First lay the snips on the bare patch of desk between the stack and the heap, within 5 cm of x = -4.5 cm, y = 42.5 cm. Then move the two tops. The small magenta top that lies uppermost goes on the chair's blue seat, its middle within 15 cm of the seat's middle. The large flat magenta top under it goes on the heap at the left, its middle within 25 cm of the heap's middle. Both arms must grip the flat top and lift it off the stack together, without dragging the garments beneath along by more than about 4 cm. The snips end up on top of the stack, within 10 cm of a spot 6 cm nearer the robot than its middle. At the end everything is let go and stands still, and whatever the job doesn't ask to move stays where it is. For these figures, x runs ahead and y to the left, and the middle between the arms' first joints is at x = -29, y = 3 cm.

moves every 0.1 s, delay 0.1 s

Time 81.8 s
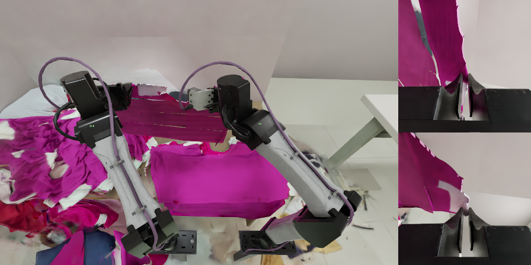C551 R521598376490523597497403523009 L441592367487521597510403522009

R436500531515500515493 L446464505516500518493
R437501530514500516493 L450465505515500519493
R438503530512499517493 L451467503513499520493
R438505529511499519493 L450469503512498521493
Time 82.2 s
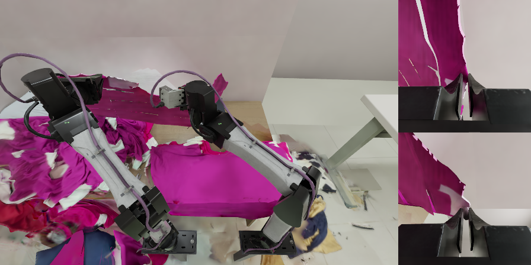C551 R496602386482511598508401512009 L419586370480508598521403512009

R438509528509498518493 L451474503510497520493
R437515528508497517493 L452479503508497519493
R437520528506496516505 L456485503506496518493
R436523528504495515500 L458489503505496518493
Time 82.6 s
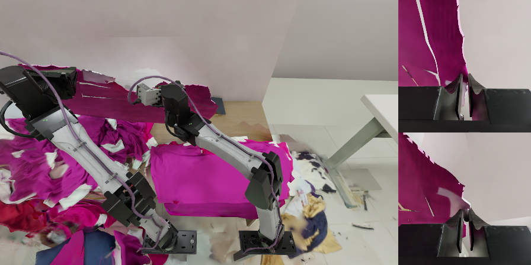C551 R470608396476499597524403505009 L398581372473496596536407506009

R440524527503495514514 L460494503503494516493
R442525525502494513505 L460497503503494515493
R454522517499494512517 L456504505502492513493
R465520510497494512511 L449513507500490510493
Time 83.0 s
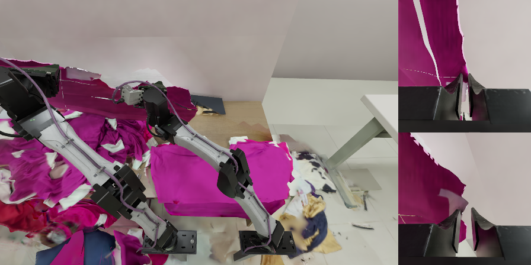C551 R453614404473493596533406502019 L387580373469489595547412505009

R486518498493497510522 L440524511499486506493
R501514491490499510513 L436529513499483503493
R518511481487503510516 L433535513500481500493
R536494472487506513509 L430537511501479499493
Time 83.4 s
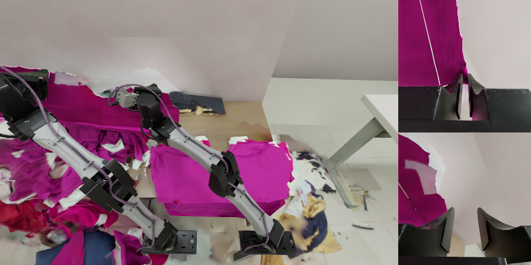C551 R446623404470498595538408510043 L371588377460489591551415512009

R552472460488510518512 L433538507502478498493
R560459453489513521507 L436537502502479498493
R564463449488515522509 L447531498503482497493
R564479447484516520505 L455526495504484498493
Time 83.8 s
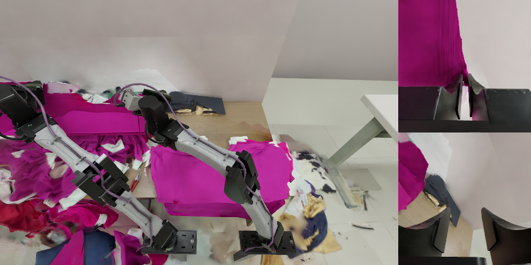C551 R458619392476509597547414519057 L354602381445492583545413521009

R565495447481516517508 L462523493504486497493
R566505447478517515505 L465523492505487496493
R571511449477517514507 L461536490505486492493
R576513451477518513505 L455550489505485489493
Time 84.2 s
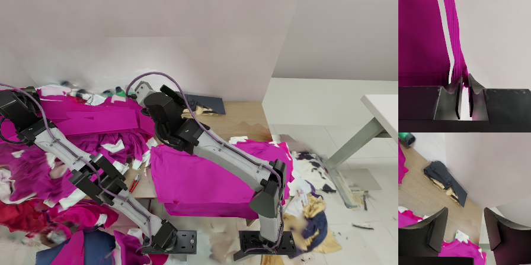C551 R476611372486523596566430526066 L344607380435490575541412524009

R582516457477519513506 L451561486506484486493
R586519463477519513500 L450564484506483484493
R589523471476518512505 L456557483507484485493
R592526479476518512500 L462548482507485486493
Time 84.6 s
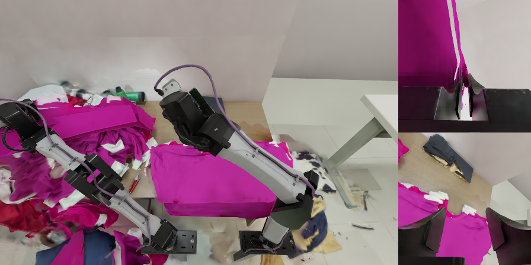C551 R495611361494538592578444528072 L334620377426496567528408526009

R590528481476516512505 L470539484506487489493
R584529481476514513500 L474535485505489490493
R580528480476513514505 L477536486504490491493
R577527480476512514500 L477539487504491490493
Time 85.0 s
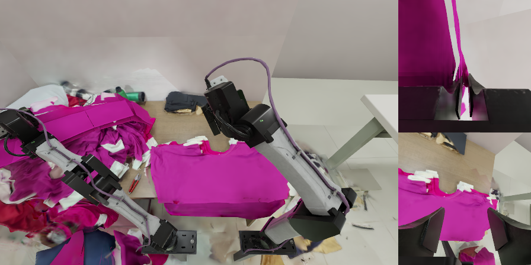C551 R528616358505558581590462522078 L328627374419499559518404523009

R572528479476510514505 L477543487503491489493
R568530477476509515500 L477546487503491488493
R563531476476507515505 L477549485503491487493
R558531476477505515500 L478551483503491486493
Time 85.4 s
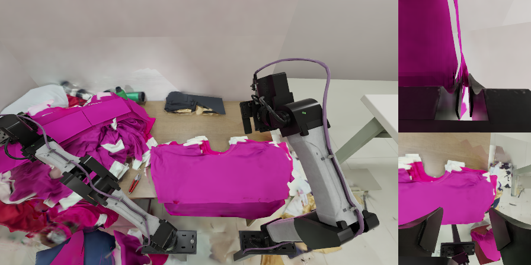C551 R553620355509572569597477511083 L325631372417502555511403520009

R548528477480502513500 L479552482503491485493
R538526480482500513500 L480554482503491485493
R524523486485498511500 L483550485502493486493
R515519490488498509500 L486548488501494488493
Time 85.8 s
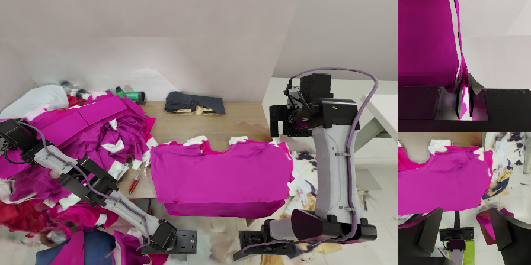C551 R574627349506585553600491503085 L321638369414507551502401516009

R504512494492497506500 L489542491500495490493
R499506494496497504500 L491538494499495491493
R498503495497498503500 L492535495498496492493
R499503496497500503500 L493534495498496492493
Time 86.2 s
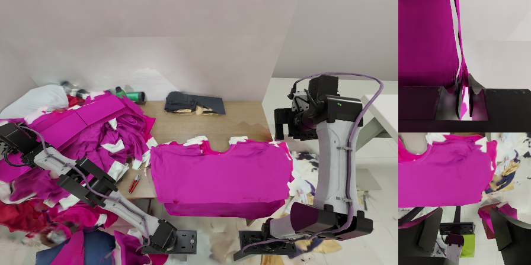C551 R575630348502587549600495506085 L320640368414508550499401515009

R500503496497501503500 L493533495498496493493
R501502496498501503500 L493533495498496493493
R501502497 L494531496498497493493
R500502499 L495524497498498495493
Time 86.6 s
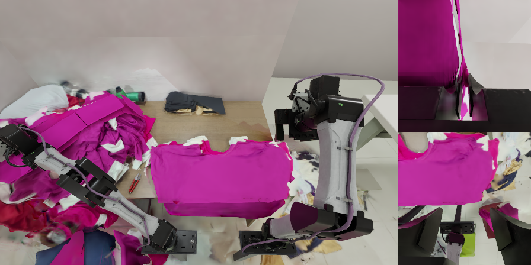C551 R575630347500587549600496506085 L320643367413511548496401515009

L498513497499499497493
L499503497
L500497498
L501495499
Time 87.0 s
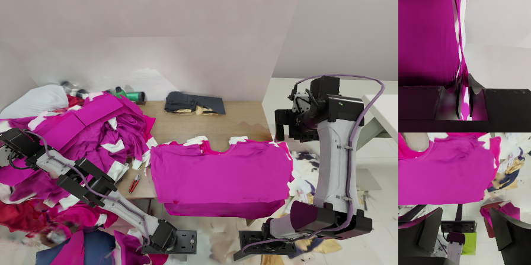C551 R574630347499588548600498506085 L319649367413515547492402516009

L501495500
L501495501
L501496501
L501496501
L501495501
L501496501
L501495501
L501495501500500501523
L501495501500500501523
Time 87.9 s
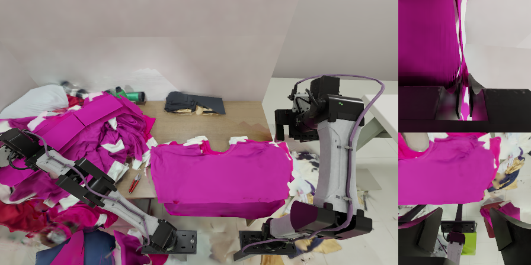C551 R574630347499588548600498506085 L319649366413515547492402516010

L501496501500500501518
L502496501
L502496501
L502496501
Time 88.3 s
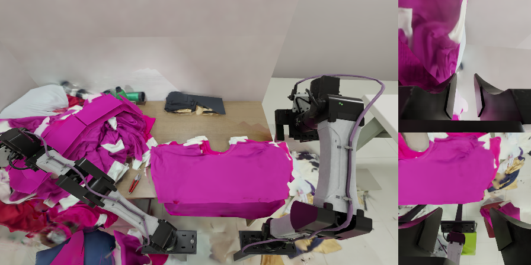C551 R574630347499588548600498506085 L319649366413515546492402516030

L502496501
L502496501
L502496501
L502496501
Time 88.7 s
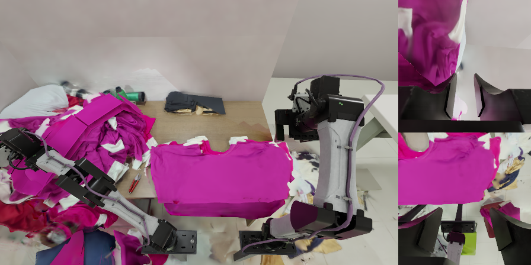C551 R574630347499588548600498506085 L319649366413515546492402516030

L501496501
L502496501
L501496501
L501497501
L501497501
L501497501
L501497501
L501497501
L501497501
L501497501
L507491497
L513486492
L528472482500501500508
L538457474501501502507
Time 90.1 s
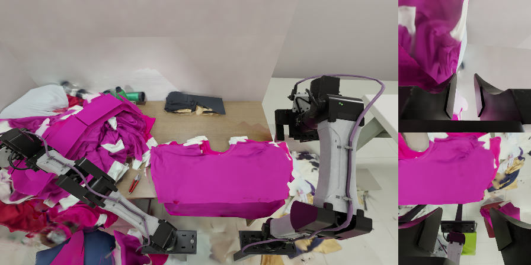C551 R574630347499588548600498506085 L321649365413517546490402518032

L549449468499504505509
L554448466497507507505
L559463472491514510505
L561479480487520512500
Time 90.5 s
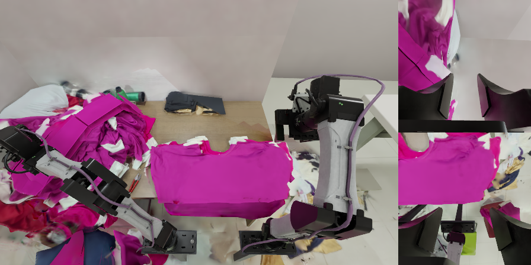C551 R574630347499588548600498506085 L337632354414514549495402520042

L562497490482525513500
L561507496479529514500
L561511499478531516500
L563513498477532516500
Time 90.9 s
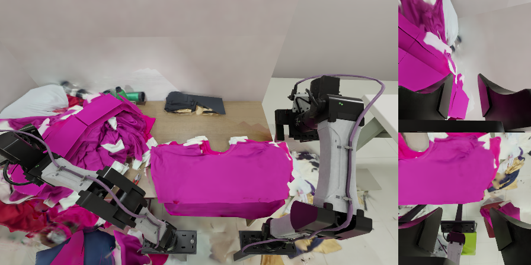C551 R574630347499588548600498506085 L356626347424511565515407533044

L563518497476532515500
L563523496476532514500
L561531494475533513500
L560540492475532512500
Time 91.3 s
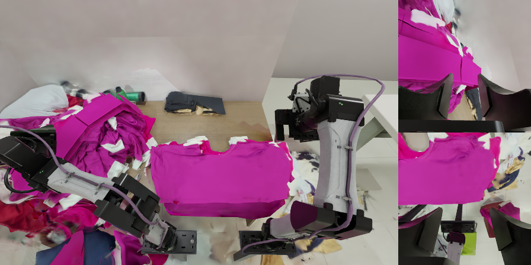C551 R574630347499588548600498506085 L372624343444512582545422543044

L558548490475532511500
L557553489475532511500
L555557487475532511500
L554560485475532511500
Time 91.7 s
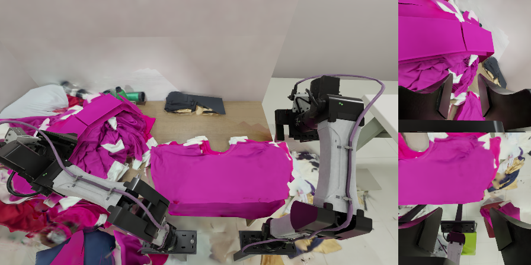C551 R574630347499588548600498506085 L387632339468526591574447542044

L554563484475532510500
L556564483476533510500
L557564483476533509500
L559563484476534509500
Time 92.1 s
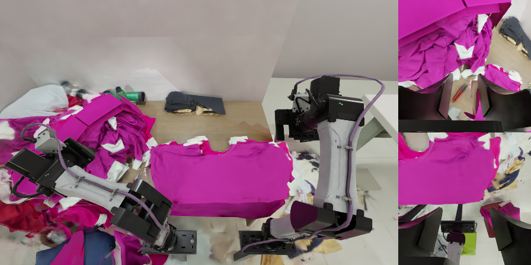C551 R574630347499588548600498506085 L395643335484542589589468532044

L555563485476534510500
L550564483475532510500
L541567484474531511500
L535569484474530511500
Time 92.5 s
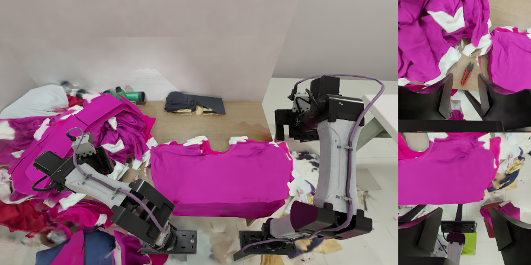C551 R574630347499588548600498506085 L407658333503560580599488506044

L527568486475529511500
L521569486475527510500
L515559488478521507500
L510550489482516504500
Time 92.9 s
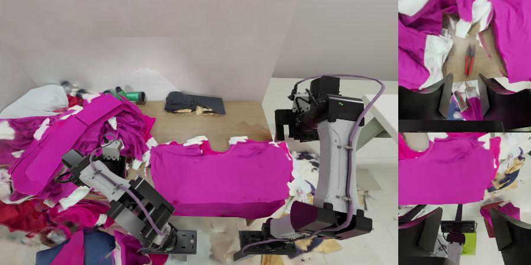C551 R574630347499588548600498506085 L413672333511576564598504478044

L506534491487510501500
L506524492491505498500
L508520493493503495500
L510519493494502493500
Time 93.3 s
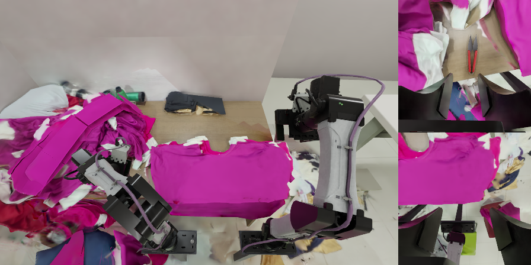C551 R574630347499588548600498506085 L413678333510582556594510468044

L512519493494501492500
L512519493494501492500
L512516494494500492500
L509509495496500494500
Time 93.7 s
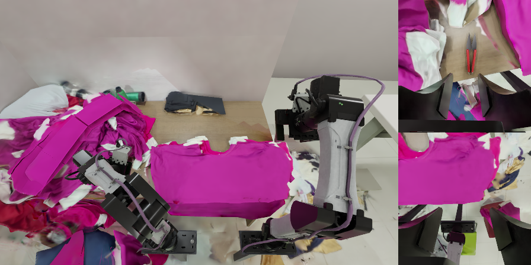C551 R574630347499588548600498506085 L413681333512583554594507467044

L507504497498500496500
L505501497498500497500
L504501497
L503500498
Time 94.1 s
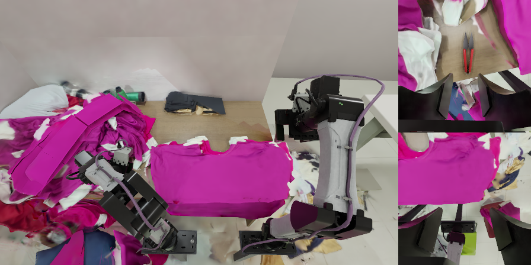C551 R574630347499588548600498506085 L415683332515584552594504467044

hold
hold
hold
L499499502
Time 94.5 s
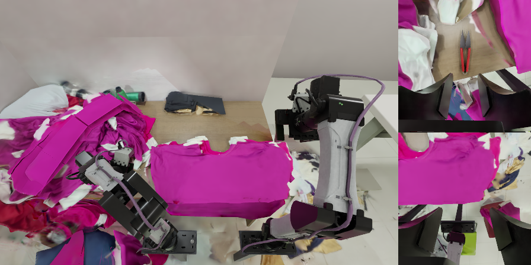C551 R574630347499588548600498506085 L415683332516584551594502467044

L498498502
L498498502
L498498502
L498498502
L498498502
L499503503
L499509504501499501500
L499522507
L499535508501497501500
L500542507501497501500
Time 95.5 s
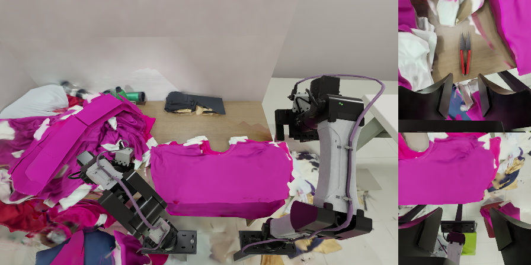C551 R574630347499588548600498506085 L416686333517584551594502466044

L497539507502497502500
L493529507503497504500
L492522506503497504500
L494516504502498504500
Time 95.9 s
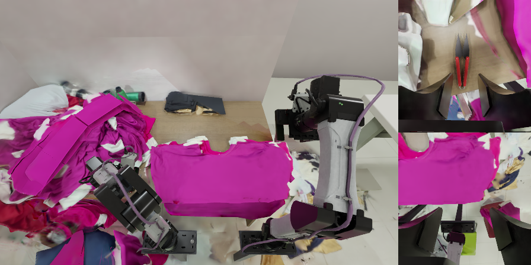C551 R574630347499588548600498506085 L417697334517584551594500467044

L495513503501498503500
L497510501
L498508500
L500507498
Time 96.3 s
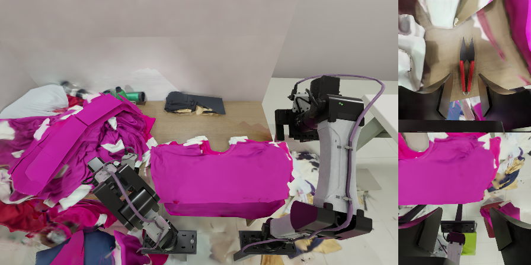C551 R574630347499588548600498506085 L416699335515584552595503468044

L501507498
L501507497
L501507497
L501505498
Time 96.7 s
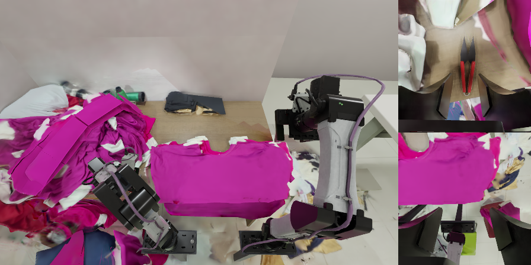C551 R574630347499588548600498506085 L416700335515584552595503468044

L500503499
hold
hold
L500500500500500500460
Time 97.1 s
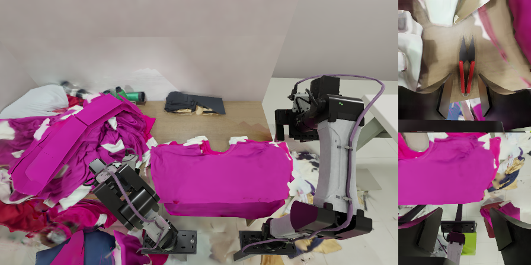C551 R574630347499588548600498506085 L416701335514584552595503469044

L500500500500500500460
L499500500500500500476
L500500500500501500485
L500500500500501500485
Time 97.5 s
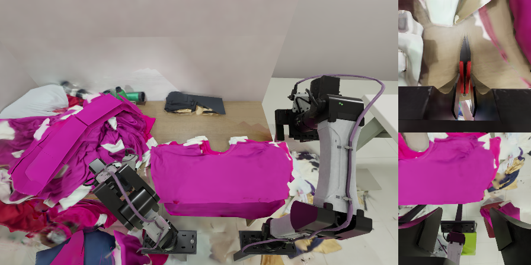C551 R574630347499588548600498506085 L416701335514584552595503469016

L500500500500501500485
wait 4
L501493500
L501486500
L503468500
L505449500
L508432502
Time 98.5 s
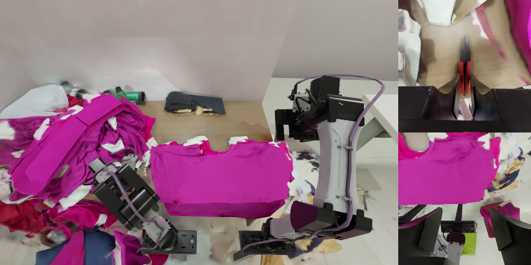C551 R574630347499588548600498506085 L416699334515585551595501469016

L513423501502500502490
L517435498
L518450493499498498490
L515471491498497497490
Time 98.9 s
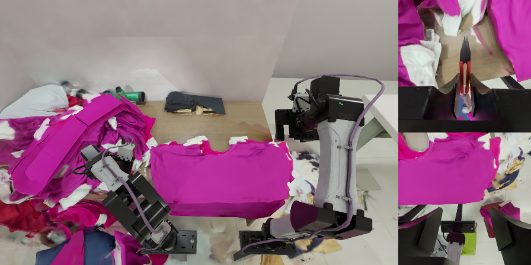C551 R574630347499588548600498506085 L418679337513583554594507467016

L511482492498497498490
L506485495
L503484498
L501484500502498501490
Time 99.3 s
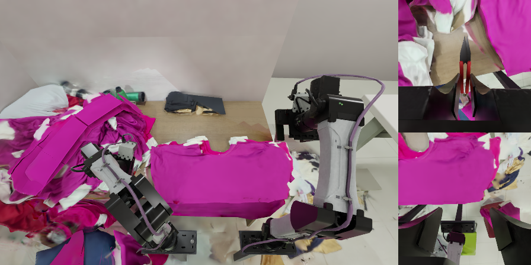C551 R574630347499588548600498506085 L420678335516585551594502467016

L500483501502498502490
L500485501502498502490
L501490500
L501497500
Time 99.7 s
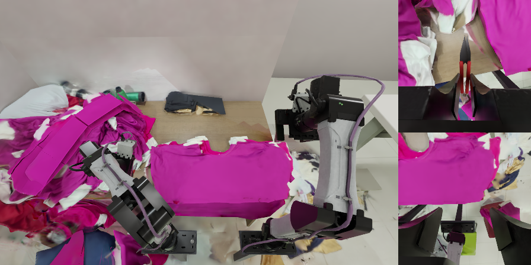C551 R574630347499588548600498506085 L421674335514584552595504469016

hold
hold
hold
hold
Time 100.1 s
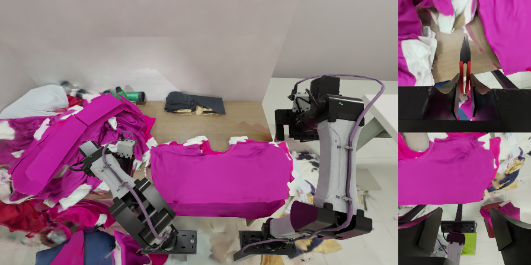C551 R574630347499588548600498506085 L421673334514584552595504469016

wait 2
L508501501
L517501502500502500490
L539500503
L557501502500503500490
L570502502500502500490
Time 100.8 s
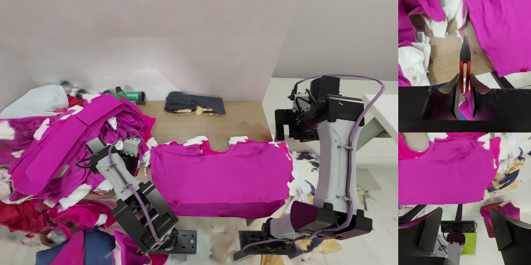C551 R574630347499588548600498506085 L429672336516584551594504465016

L571502504501501500490
L570504505500498499490
L568506506500496499490
L566506507500495500490
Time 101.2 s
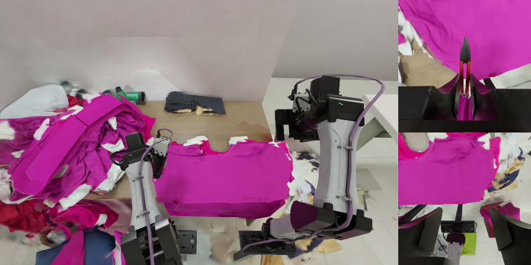C551 R574630347499588548600498506085 L456671338522584549589504455016

L565505509501494500490
L564504511502493500490
L564503513502492500490
L564505516502491500490
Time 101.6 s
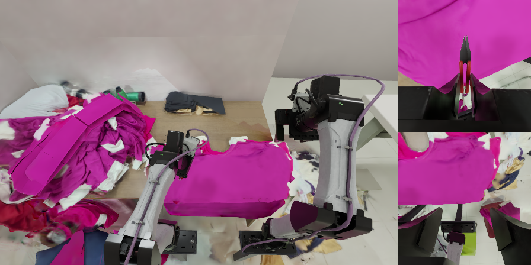C551 R574630347499588548600498506085 L482671337525585545585502448016

L565503521503491500490
L563505524506492499490
L561510525508492498490
L549523523507493498490
